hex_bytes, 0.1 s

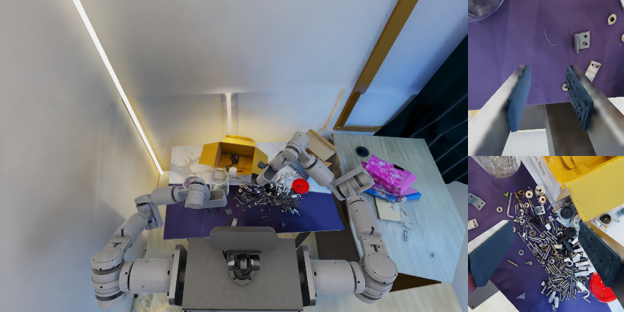R 133 1067 584, -24 95 22, 61 -3 80, 60. L -101 1171 453, 13 99 3, 99 -13 3, 33. Camera 1275, 0 83 55, 100 0 0

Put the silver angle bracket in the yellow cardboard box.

6F48C77DE7E27B98285BF7FE8A48D27AC7FD73FAD5
